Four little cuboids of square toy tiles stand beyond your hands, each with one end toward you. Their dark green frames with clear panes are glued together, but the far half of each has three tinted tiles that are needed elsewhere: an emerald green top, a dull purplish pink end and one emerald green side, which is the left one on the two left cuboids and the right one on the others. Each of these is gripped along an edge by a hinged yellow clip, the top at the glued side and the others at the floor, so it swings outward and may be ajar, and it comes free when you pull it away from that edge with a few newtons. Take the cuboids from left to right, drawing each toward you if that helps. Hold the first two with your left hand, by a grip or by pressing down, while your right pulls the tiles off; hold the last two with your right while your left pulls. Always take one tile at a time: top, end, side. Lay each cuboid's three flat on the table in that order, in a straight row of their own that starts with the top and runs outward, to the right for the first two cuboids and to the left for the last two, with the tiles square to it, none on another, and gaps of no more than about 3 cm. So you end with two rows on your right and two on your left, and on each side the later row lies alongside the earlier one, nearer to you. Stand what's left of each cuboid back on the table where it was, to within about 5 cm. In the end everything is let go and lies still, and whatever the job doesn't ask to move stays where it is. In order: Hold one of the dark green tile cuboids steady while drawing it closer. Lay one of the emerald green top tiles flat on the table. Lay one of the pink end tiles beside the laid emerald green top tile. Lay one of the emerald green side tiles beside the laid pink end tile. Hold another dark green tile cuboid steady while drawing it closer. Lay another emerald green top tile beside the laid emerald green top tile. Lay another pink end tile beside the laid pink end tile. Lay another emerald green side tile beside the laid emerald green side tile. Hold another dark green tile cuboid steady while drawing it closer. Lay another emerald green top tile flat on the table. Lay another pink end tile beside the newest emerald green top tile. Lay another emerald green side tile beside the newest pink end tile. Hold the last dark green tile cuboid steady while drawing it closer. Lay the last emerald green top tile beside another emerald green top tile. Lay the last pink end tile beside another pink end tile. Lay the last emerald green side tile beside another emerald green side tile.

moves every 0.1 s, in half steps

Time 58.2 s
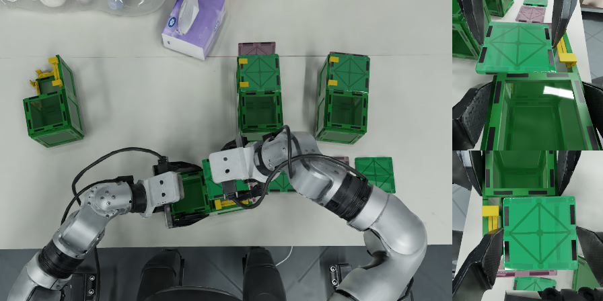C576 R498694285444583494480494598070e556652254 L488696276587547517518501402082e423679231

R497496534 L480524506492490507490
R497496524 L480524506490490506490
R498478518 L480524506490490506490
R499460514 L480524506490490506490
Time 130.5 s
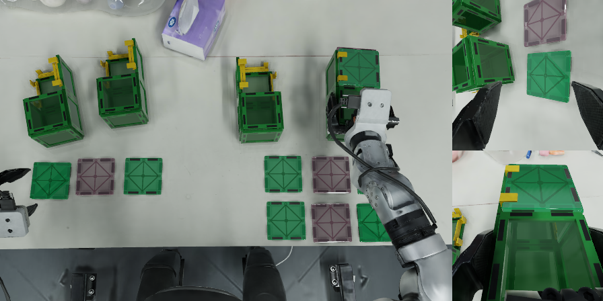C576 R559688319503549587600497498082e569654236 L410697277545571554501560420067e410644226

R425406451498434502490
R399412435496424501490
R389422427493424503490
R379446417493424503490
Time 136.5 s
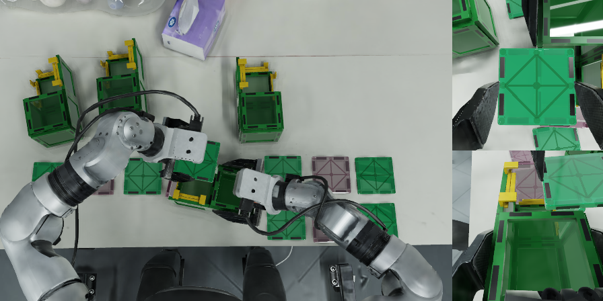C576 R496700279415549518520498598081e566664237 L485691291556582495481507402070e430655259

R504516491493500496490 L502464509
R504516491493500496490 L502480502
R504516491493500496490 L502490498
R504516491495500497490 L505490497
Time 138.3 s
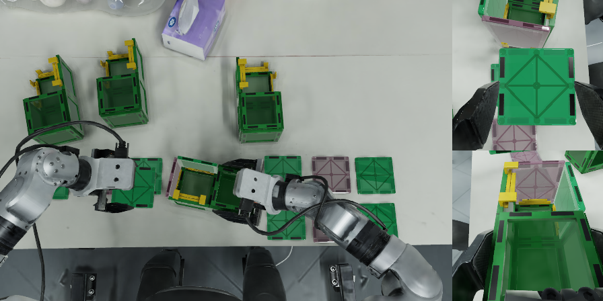C576 R496700279415549518520498598081e566665237 L457693278556583498496500400070e413647237

R502518490493500496490 L497582428499492494490
R504520491495500497490 L501580431501494496490
R504520491495500497490 L502566443
R504520491495500497490 L498554454
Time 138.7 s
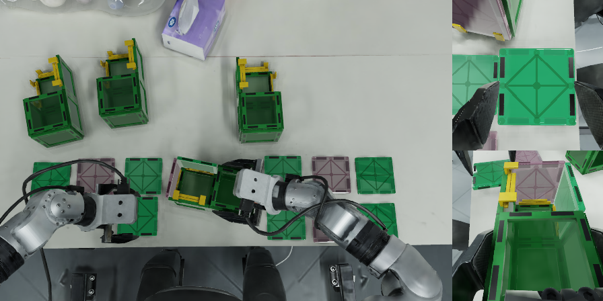C576 R496700279414549518519497598081e566665237 L457707265558581501501500400070e411646230

R504522493493502496490 L497538469
R504520493493502496490 L495528474
R504520493493502496490 L496524481
R506520491493502496490 L498524483
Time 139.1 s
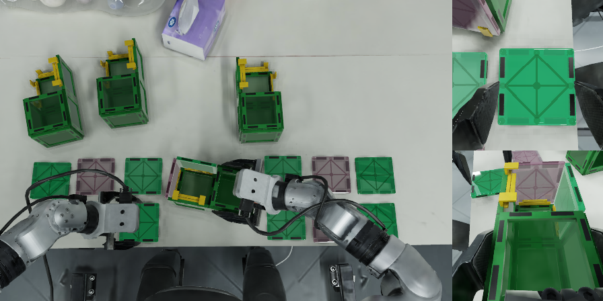C576 R496700279414548518519497598081e566665237 L458710263559581502500502400070e411647230

R506520493493502494490 L495520487
R506520493493502494490 L492516488495500503490
R506520491493502494490 L493512486493500503514
R506520493493502496490 L495510487493500503511
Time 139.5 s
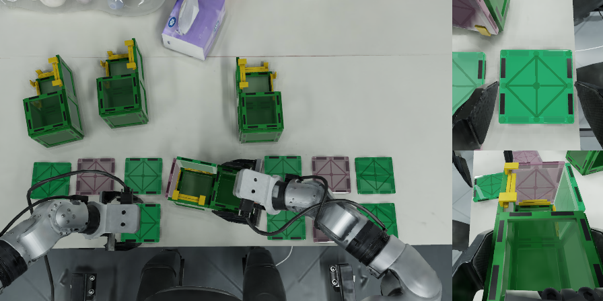C576 R495700279414548518519497598081e566665237 L458711263559581502500502400073e411648230

R506520493493502496490 L495510487495498503507
R506520493493502494490 L494510489
R506520491493502494490 L496508489
R506520491493502494490 L495504493
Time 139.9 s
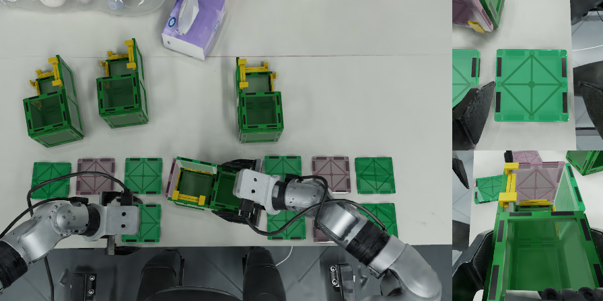C576 R495700279414548518519497598081e566665237 L457712262558582500500500400080e411648230

R506520493493502494490 L497496495
R506520491493502494490 L498488498
R506520491493502494490 L500474498
R506520493493502494490 L502462500
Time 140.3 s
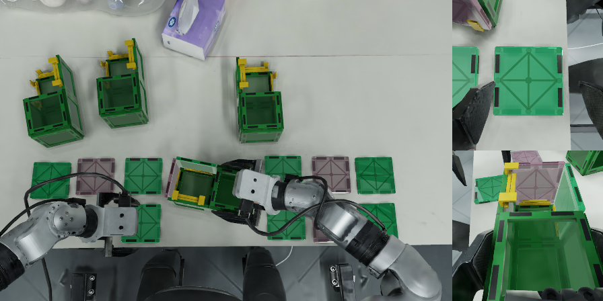C576 R495700279414548518519497598081e566665237 L456710261557582500500500400080e411646229

R506520491493502494490 L503470503
R508520491493502494490 L506484501
R506520491493502494490 L506494501
R506520491491502494490 L503496503
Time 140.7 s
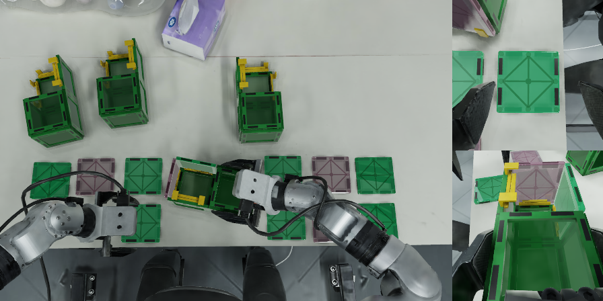C576 R495700279414548518519497598081e566665237 L457707261557582500500500400080e411643229

R508520491491502494490 L502496502
R508522491491502494490 L502496502
R508522491491502494490
R508522491493502494490
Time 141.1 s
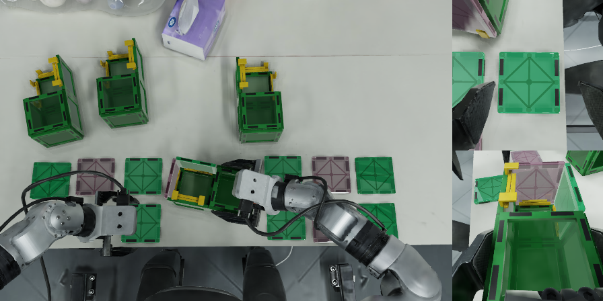C576 R495700279414548518519497598081e566665237 L457707262557582501501500400080e411643229

R508520491493502494490
R508520493493502494490 L500490508505514503500
R508522491491502494490 L501482516512528509500
R508522491491502494490 L498472528522546519460
R508520491491502494490 L495470532527558524460
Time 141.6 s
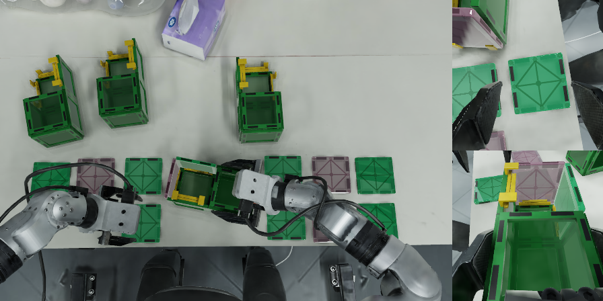C576 R495700279414548518519497598081e566665237 L458702265553585497481508402057e411644231

R508520491493502494490 L494468536531566529470
R508522491493502494490 L494468536532568530488
R508520491493502494490 L496466538532566530500
R508522491491502494490 L496466538532566530500
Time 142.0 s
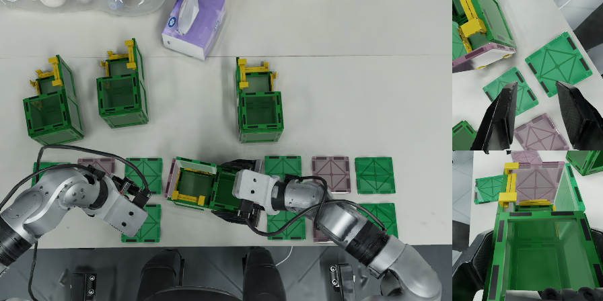C576 R495700279414548518519497598081e566665237 L459696271537593495441519422036e413647237

R508522491491502494490 L499470541533566528500
R508522491491502494490 L502472539533564528500
R508520491493502494490 L515480536531564529500
R508520491493502494490 L524484532531564529500
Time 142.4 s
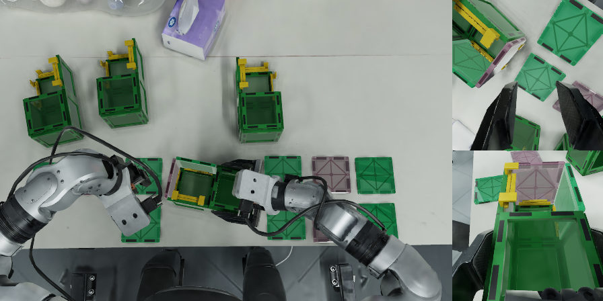C576 R495700279414548518519497598081e566665237 L462690277522598502412521457036e417649245

R508520491493502494490 L532492530532564530500
R508522491491502494490 L535496526532566530500e537488549
R508522491491502494490 L540500523531564527500e537482545
R508522491491502494490 L539504517529560527500
